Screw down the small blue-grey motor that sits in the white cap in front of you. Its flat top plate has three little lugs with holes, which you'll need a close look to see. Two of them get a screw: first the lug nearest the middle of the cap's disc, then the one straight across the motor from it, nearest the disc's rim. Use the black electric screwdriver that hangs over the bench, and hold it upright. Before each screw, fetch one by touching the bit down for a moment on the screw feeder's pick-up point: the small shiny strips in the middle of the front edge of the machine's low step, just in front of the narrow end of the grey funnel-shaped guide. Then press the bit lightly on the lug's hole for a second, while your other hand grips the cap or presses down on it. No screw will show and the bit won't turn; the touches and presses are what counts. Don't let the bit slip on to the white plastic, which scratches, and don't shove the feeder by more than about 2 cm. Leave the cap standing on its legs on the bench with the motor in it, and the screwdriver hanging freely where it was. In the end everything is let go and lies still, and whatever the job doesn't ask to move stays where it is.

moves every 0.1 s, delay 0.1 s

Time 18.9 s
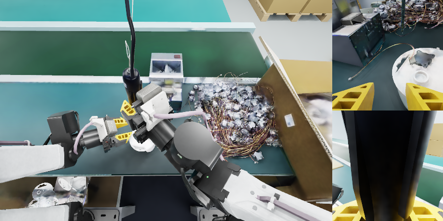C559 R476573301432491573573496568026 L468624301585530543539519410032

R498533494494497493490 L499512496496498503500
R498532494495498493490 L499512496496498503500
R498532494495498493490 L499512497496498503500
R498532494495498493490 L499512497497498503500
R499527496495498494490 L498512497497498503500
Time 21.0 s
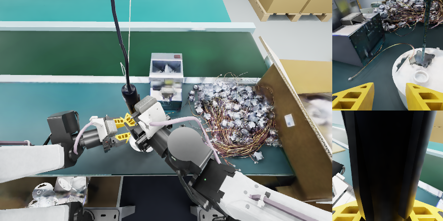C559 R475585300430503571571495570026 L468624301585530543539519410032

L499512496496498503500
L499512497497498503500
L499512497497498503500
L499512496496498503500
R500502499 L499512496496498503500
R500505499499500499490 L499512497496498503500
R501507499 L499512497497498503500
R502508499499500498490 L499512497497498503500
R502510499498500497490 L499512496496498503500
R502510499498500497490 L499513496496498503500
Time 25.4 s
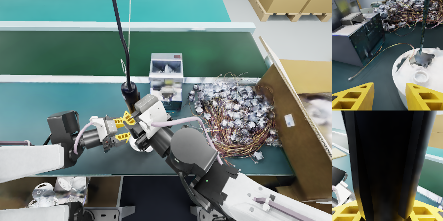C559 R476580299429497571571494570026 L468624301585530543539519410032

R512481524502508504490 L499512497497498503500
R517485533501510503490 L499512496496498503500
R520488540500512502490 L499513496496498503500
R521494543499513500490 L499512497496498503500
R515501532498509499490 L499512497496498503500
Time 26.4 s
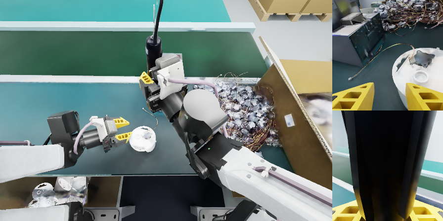C559 R487569321448490585585495552026 L468624301585530543539519410032

R519510529496508499490 L499512497497498503500
R517513526495507498490 L499512496496498503500
R513514521495506498490 L499512496496498503500
R511514518495505499490 L499512496496498503500
R510515516495504499490 L499512497497498503500
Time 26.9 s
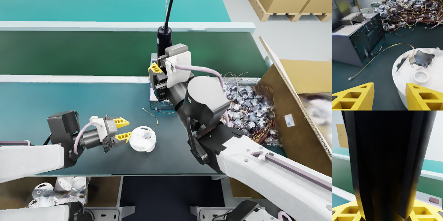C559 R493570329456492589590495544026 L468624301585530543539519410032

R510515515495504499490 L499512497497498503500
R508518513495503498490 L499512496496498503500
R506520512494503498490 L499513496496498503500
R505522511494502498490 L499512497496498503500
R505523510494502498490 L499512497497498503500
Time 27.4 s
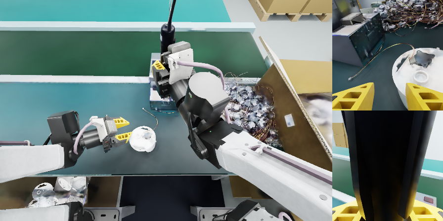C559 R494571333458493591591494542026 L468624301585530543539519410032

R505521509494502498490 L499512497497498503500
R504518507495502498490 L499512496496498503500
R504516507495502499490 L499513496496498503500
R504516507495502499490 L499512497496498503500
R504516507495502499490 L499512497496498503500
R504516507495502499490 L499512497497498503500
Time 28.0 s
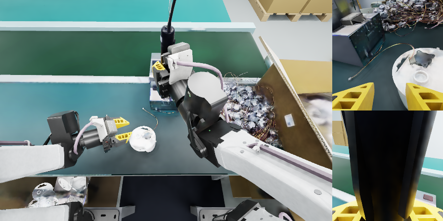C559 R495572334459495591591494541026 L468624301585530543539519410032

R504514505496501499490 L499512497497498503500
R503510503497501499490 L499512496496498503500
R502506501 L499513496496498503500
R500504500 L499512497496498503500
R500503500 L499512497496498503500
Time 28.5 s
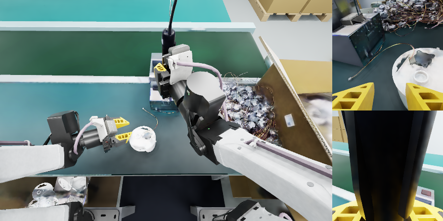C559 R496575335460498592592494540026 L468624301585530543539519410032

R501503500 L499512497497498503500
R501502499 L499512497497498503500
L499512496496498503500
L499512496496498503500
R501504499499500500490 L499512497496498503500
R502507499498500499490 L499512497497498503500
R502507499 L499512497497498503500
R502506498 L499512496496498503500
R501505498 L499513496496498503500
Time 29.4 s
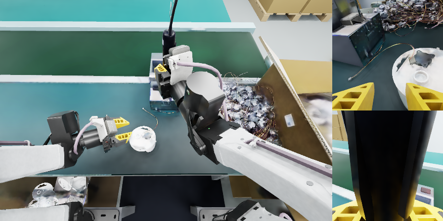C559 R496576335460499592592494540026 L468624301585530543539519410032

R500504498 L499512496496498503500
R501508497498500499490 L499512497497498503500
R501511497497500498490 L499512497497498503500
R501510497497500498490 L499512496496498503500
R501511497497500498490 L499512496496498503500
R501512496497500498490 L499512497496498503500
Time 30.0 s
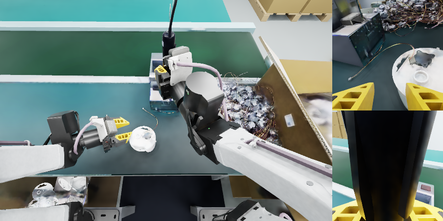C559 R496578336460502592592494540026 L468624301585530543539519410032

R501511496 L499512497497498503500
R501509496 L499512497497498503500
R501507497 L499512496496498503500
R501506497 L499512496496498503500
R501506497 L499512497496498503500
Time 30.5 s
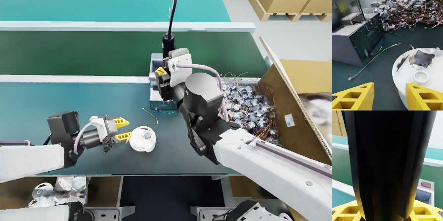C559 R496579335460503592592494540026 L468624301585530543539519410032

R501506497 L499512497497498503500
R501505497 L499512497497498503500
R501505497 L499512496496498503500
R500505498 L499512496496498503500
R500505498 L499512496496498503500
R500505499 L499512497497498503500
R500505499 L499512497497498503500
R499505499 L499512496496498503500
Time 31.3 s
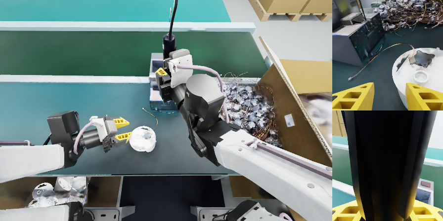C559 R496579335460503592592494540026 L468624301585530543539519410032

R499505500 L499512496496498503500
R500504500 L499512497496498503500
R500504500 L499512497497498503500
R500504500 L499512497497498503500
R500504500 L499512496496498503500
R500504500 L499512496496498503500
R500504500 L499512497496498503500
R500504500 L499512497497498503500
R500503500 L499512497497498503500
R500503500 L499512496496498503500
R500503500 L499512496496498503500
R500502500 L499512497496498503500
R500502500 L499512497497498503500
L499512497497498503500
L499512496496498503500
L499513496496498503500
L499512496496498503500
R500477500506500504490 L499512497497498503500
R500453500512500508490 L499512497497498503500
R500456500511500507490 L499512496496498503500
R500458500511500507490 L499512496496498503500
R500458500511500507490 L499512496496498503500
R500458500511500507490 L499512497497498503500
R500458500511500507490 L499512497497498503500
R500458500511500507490 L499512496496498503500
R500461500509500506490 L499512496496498503500
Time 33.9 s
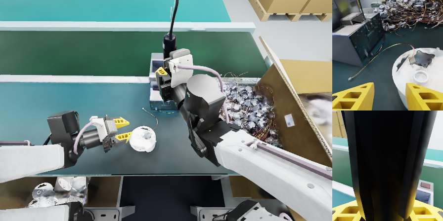C559 R497578335460501592592495540026 L468624301585530543539519410032

R501465500508500505490 L499512497496498503500
R493466493508497505490 L499512497497498503500
R486472485507495505490 L499512497497498503500
R479484475504492503490 L499512496496498503500
R473494467502489502490 L499513496496498503500
